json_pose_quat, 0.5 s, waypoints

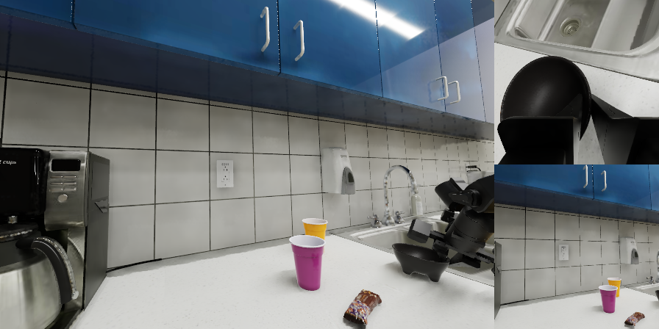R 348 -273 52, 51 -39 -76, -84 -42 -35, 7. Camera 51 407 286, 93 -35 8, -35 -94 -2
{"arm": {"position": [0.348, -0.273, 0.052], "rotation": [0.014, 0.769, -0.539, 0.344], "gripper": 0.007}}

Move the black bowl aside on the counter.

{"arm": {"position": [0.348, -0.272, 0.075], "rotation": [0.013, 0.768, -0.539, 0.345], "gripper": 0.002}}
